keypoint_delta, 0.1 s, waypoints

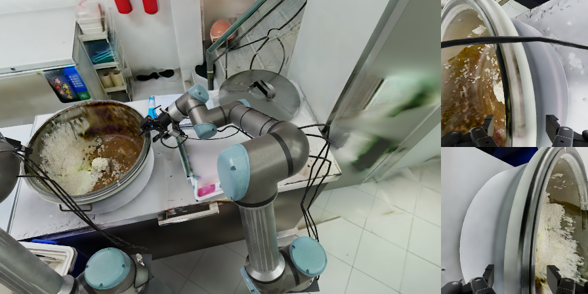R -299 889 659, -75 64 -16, -63 -77 -12, 69. L -752 889 563, 71 69 14, -68 72 -14, 69. Camera 1081, 1 82 57, 100 -1 0

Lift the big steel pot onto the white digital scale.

R498503499497496501503503501 L503503501503497500497503499
